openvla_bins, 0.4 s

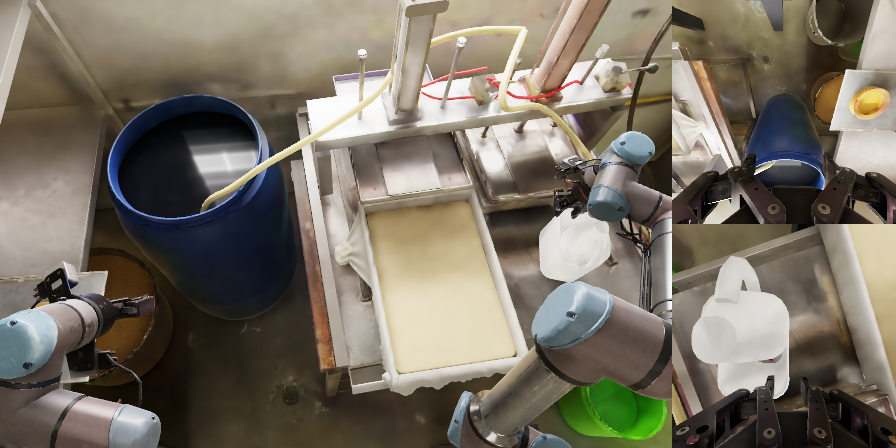R 635 -32 1205, 1 42 91, -99 -15 8, 38. L -412 152 847, -5 0 100, -100 9 -5, 87. Camera 1248, 0 -45 -89

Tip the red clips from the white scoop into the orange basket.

127 132 136 128 128 128 111 128 128 128 128 128 128 254
